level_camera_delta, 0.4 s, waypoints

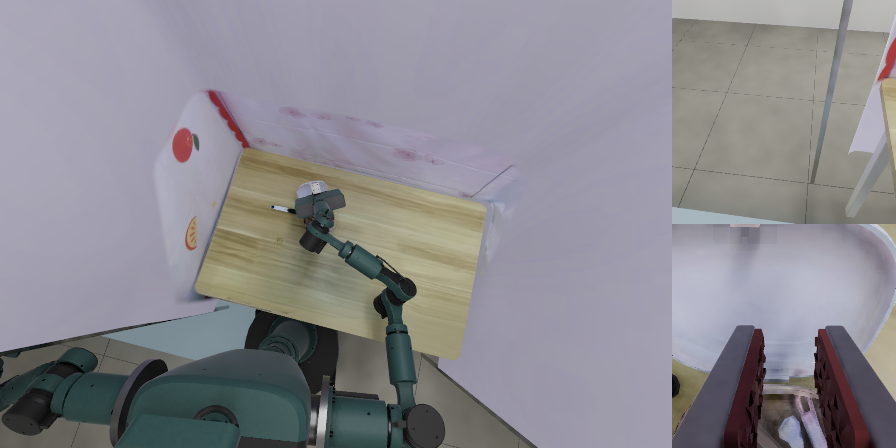R -69 1045 314, -14 85 51, 97 0 25, 14. L -674 826 127, 9 38 92, 100 -1 -9, 86. Camera 1177, 0 98 20, 100 0 0

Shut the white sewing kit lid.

R492461554504505502501 L500500500
